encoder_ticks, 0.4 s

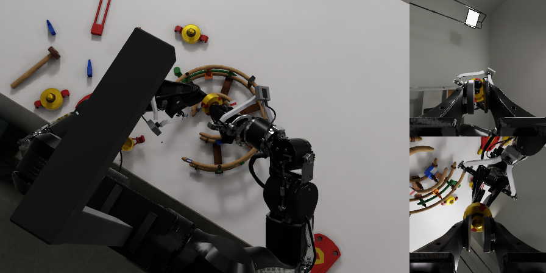R joints 22 23 -21 113 78 -12 -74, 270 6 241, 22 81 -54, -45 57 68, 16. L joints -5 -28 30 73 29 29 -63, 289 70 206, 46 -76 46, 2 53 85, 12. Camera 38 -107 1193, 18 11 -98, 53 -85 0
2295,2308,1808,3333,2936,1915,1207,16,1986,1733,2387,2884,2377,2375,1336,12

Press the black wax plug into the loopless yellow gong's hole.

2288,2308,1809,3338,2934,1912,1210,0,2017,1761,2362,2939,2425,2339,1373,0
